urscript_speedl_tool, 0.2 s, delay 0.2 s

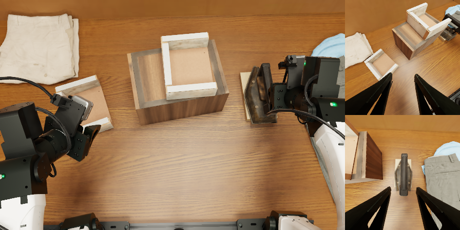R 281 699 324, -3 82 57, 100 -1 6, 54. L -202 648 218, 34 71 62, 88 0 -48, 46. Camera 907, -1 94 35, 100 1 0

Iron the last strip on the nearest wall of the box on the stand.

speedl(in_tool([0.003, 0.001, -0.003, 0.00, 0.00, 0.00]), a=5) # right
rq_move(107) # right
speedl(in_tool([0.000, 0.000, 0.000, 0.00, 0.00, 0.00]), a=5) # left
rq_move(130) # left
